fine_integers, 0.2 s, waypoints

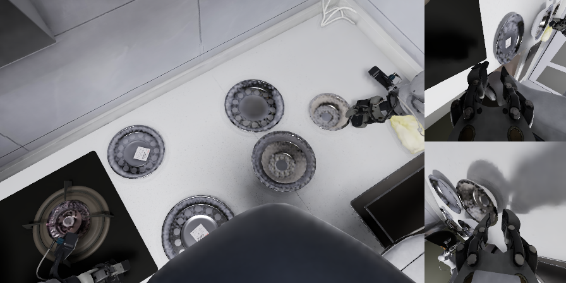R 335 -589 41, 39 33 -86, -66 -55 -51, 23. L 297 174 112, 0 -71 -71, 0 -71 71, 24. Camera 172 3 938, 32 -20 -93, -52 -85 0
33474,-58926,4134,-23879,11222,-3090,2342,29664,17425,11236,23533,-26,1,2350

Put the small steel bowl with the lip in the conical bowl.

33732,-58681,3547,-23867,11188,-3064,2402,29658,17442,11208,23532,-25,7,2420
